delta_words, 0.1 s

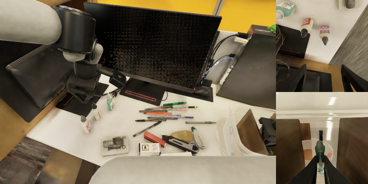R 436 460 199, -1 100 -6, -96 0 27, 10. L -164 319 299, -26 97 1, -3 0 -100, 55. Base. Camera 538, 0 72 69, 100 0 0

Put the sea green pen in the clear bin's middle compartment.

R right 1 tipaway 0 open 15 L right 0 tipaway 0 open 1 B500500500
